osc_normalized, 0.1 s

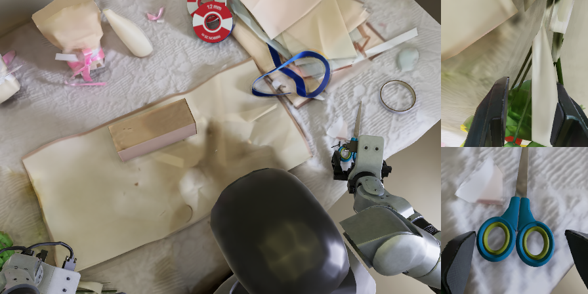R 162 -319 12, 62 -45 -65, -59 -81 -1, 76. L 260 379 28, 19 23 -95, -75 66 1, 26. Camera -2 105 961, 32 -18 -93, -49 -87 0

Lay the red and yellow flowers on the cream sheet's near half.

[0.000, 0.000, 0.000, -0.003, 0.000, 0.004, -0.89, -0.002, 0.002, 0.000, 0.000, 0.000, 0.000, 1.00]
